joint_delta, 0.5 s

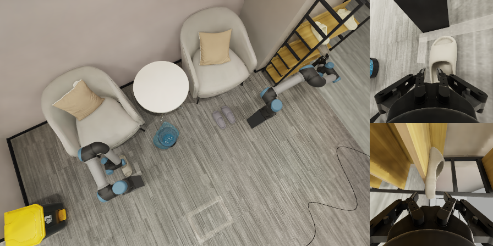R joints -271 -25 49 -17 -307 86, 258 -1783 -83, 58 -81 -10, 6 -8 99, 72. L joints -181 -13 127 -185 -113 -175, 271 882 -486, -31 -39 -87, -4 92 -40, 32. Camera -149 265 1869, 22 -11 -97, -46 -89 0

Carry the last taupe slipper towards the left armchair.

R512551443439503543499 L500500500500500500501
